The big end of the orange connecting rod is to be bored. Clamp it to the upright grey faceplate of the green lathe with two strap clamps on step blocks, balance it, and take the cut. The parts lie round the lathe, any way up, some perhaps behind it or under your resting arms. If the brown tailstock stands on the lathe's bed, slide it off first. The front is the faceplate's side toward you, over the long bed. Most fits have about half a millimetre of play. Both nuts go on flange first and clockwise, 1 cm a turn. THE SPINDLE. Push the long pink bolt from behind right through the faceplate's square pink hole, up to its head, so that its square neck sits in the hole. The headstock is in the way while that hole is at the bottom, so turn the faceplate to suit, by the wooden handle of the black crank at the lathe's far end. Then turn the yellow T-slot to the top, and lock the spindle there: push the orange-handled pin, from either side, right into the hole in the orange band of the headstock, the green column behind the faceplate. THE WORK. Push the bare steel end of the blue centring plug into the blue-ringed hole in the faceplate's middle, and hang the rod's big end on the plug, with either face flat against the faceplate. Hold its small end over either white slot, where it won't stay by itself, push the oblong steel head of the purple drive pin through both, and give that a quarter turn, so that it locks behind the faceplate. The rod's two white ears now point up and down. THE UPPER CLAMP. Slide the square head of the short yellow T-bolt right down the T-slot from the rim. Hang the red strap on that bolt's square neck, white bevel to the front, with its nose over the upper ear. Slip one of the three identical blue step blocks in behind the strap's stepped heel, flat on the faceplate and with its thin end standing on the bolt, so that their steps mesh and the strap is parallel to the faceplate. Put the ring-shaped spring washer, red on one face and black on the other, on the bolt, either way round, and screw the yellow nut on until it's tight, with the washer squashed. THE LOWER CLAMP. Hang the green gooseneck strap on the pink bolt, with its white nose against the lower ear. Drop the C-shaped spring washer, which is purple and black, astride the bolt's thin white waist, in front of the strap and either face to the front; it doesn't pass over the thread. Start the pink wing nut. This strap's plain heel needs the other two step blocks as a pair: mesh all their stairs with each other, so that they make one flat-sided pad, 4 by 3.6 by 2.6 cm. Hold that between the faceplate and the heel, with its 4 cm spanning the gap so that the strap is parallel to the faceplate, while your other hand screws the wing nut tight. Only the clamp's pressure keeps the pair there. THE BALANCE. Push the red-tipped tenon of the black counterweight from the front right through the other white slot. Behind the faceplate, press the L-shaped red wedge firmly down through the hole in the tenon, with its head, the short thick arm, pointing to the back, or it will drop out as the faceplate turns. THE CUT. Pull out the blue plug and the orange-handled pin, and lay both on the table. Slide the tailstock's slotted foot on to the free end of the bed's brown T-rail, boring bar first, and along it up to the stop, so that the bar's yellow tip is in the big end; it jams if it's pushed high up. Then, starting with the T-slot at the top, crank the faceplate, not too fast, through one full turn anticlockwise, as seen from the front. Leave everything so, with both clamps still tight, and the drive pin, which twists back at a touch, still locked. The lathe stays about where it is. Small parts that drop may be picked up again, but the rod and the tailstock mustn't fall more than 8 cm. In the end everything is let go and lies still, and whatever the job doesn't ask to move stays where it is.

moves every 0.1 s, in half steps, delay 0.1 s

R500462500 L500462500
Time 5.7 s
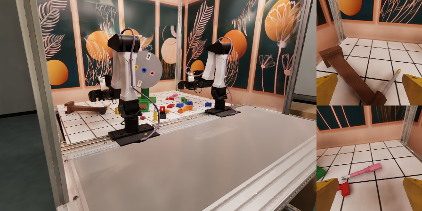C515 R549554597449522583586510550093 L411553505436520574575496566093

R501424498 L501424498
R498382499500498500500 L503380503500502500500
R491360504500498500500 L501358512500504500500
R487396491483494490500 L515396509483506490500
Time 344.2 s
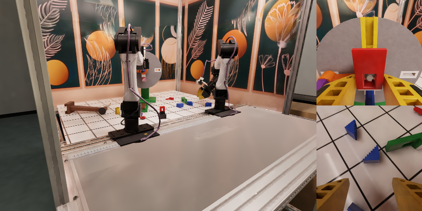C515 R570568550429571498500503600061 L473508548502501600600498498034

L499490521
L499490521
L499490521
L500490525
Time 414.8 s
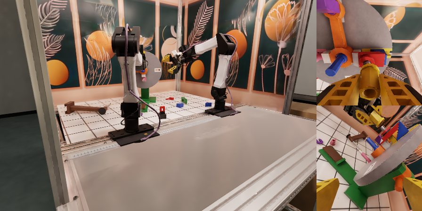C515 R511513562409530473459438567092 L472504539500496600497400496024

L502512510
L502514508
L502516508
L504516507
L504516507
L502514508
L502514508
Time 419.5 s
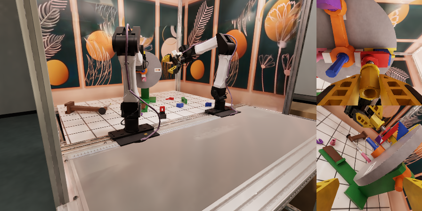C515 R511513562409530473459438567092 L472506541502498600497400498024

L500498500
L500500502
L501498504501498510490
L499500504502498522490
L500500506501498535490
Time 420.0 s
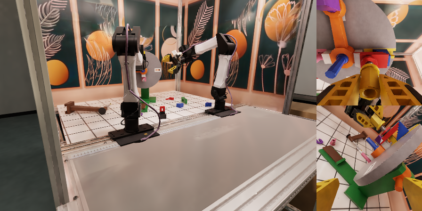C515 R511513562409530473459438567092 L472505541501498600501400498024

L498504507501498543490
L500500506502498547490
L501500506502498549490
L503498505502498549490
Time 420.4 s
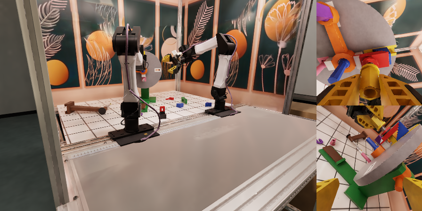C515 R511513562409530473459438567092 L472506542501498600518402498024

L504500507500498549490
L501500506501498537490
L499502504502498522490
L499502502501500512490
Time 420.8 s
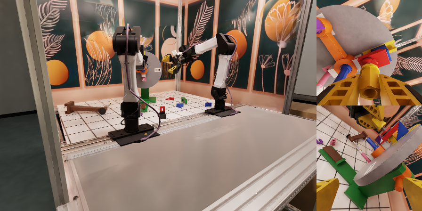C515 R511513562409530473459438567092 L472505542501498600539408498024

L499502502501500506490
hold
L503502503
hold
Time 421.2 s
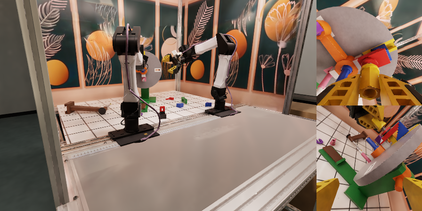C515 R511513562409530473459438567092 L472505542501498600541409498024

hold
hold
hold
hold
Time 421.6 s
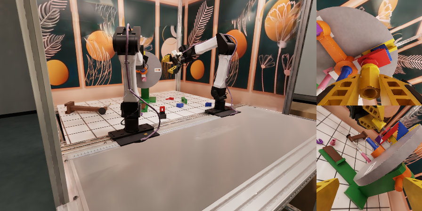C515 R511513562409530473459438567092 L472505543501497600542409497024

L502500500500498548490
L500500500499494593490
L501500504501492632490
L500502506500490653490
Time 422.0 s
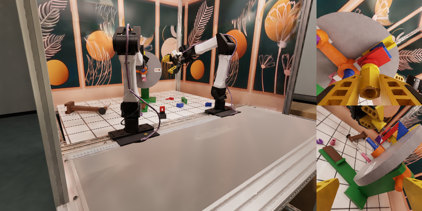C515 R511513562409530473459438567092 L472505543501497600562422497024

L498502509500490661490
L496502509500488667490
L496502509500488669490
L496502507500488669490
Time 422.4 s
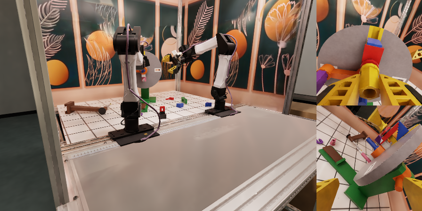C515 R511513562409530473459438567092 L473505544501497600600496499024

L496502509500488669490
L496502509500488669490
L498502509500488669490
L498502507500488669490
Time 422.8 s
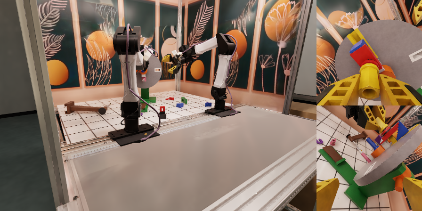C515 R511513562409530473459438567092 L473505544501496600578563501024

L498502507500488669490
L496500507500488669490
L496500507499488643490
L496500509501490615490
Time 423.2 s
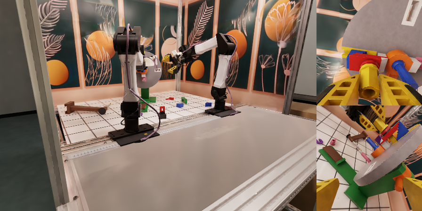C515 R511513562409530473459438567092 L474505545502496600508600504024

L496500507500494574490
L494500508501494543490
L496500507499496521490
L498498507500498508490
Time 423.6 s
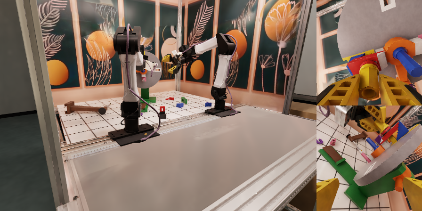C515 R511513562409530473459438567092 L474506545502496600469595504024

L500500500500500500490
L500500500500500500490
hold
hold
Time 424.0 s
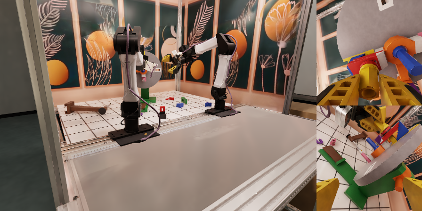C515 R511513562409530473459438567092 L474506545502496600466594504024

hold
hold
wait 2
L500500500500500498514
L500500500500500498514
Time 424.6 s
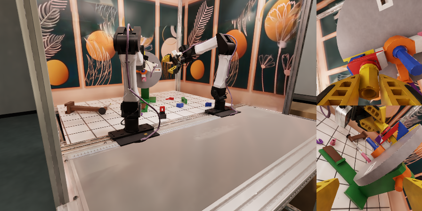C515 R511513562409530473459438567092 L474506545502496600465594504025

L500500500500500498511
hold
hold
hold
L500498500498502453500
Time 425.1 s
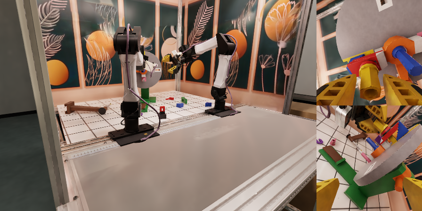C515 R511513562409530473459438567092 L474506545502496600466594504036

L500498500498506410500
L500498500496508373500
L500500500494508355500
L500500500493508345500
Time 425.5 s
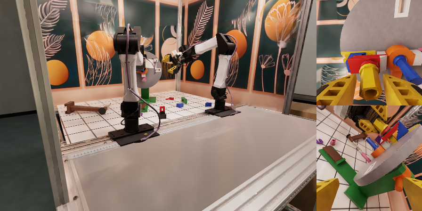C515 R511513562409530473459438567092 L474505545502496600505600504036

L500500500492510341500
L500504500491510337500
L502506500489510338500
L500506498489510336500
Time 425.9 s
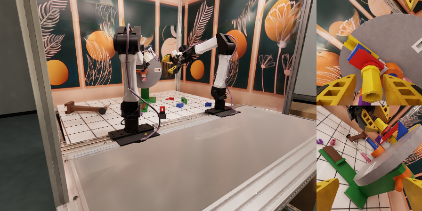C515 R511513562409530473459438567092 L474504545501496600572569502036

L501506498491510337500
L501506498491510337500
L499506496491510337500
L499504496493510337500
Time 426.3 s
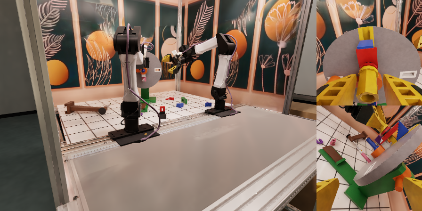C515 R511513562409530473459438567092 L473504546502498600600498498036

L499504496493510337500
L499504496493510337500
L499504496493510337500
L499504496495508384475
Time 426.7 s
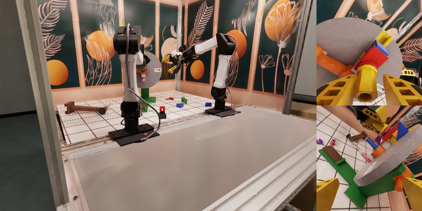C515 R511513562409530473459438567092 L473504546502498600568427497036

L499504496496504429475
L499504496497504466486
L501502496498504484488
L501502496499502494488
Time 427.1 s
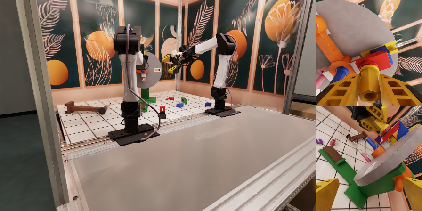C515 R511513562409530473459438567092 L473505546502498600535406498025

L501502496500502498488
L503502497
L501502498
L501502498
